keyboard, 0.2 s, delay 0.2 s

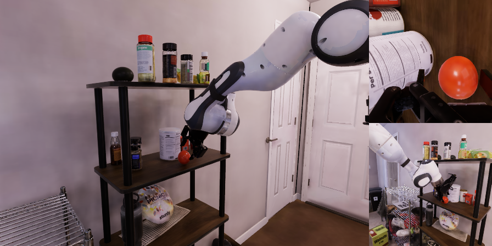R 8 254 873, -40 80 45, 51 61 -61, 74. Camera 308, 0 14 99, 100 1 0

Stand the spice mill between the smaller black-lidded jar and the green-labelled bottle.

> a7 r10 s20 k2 e6 j5
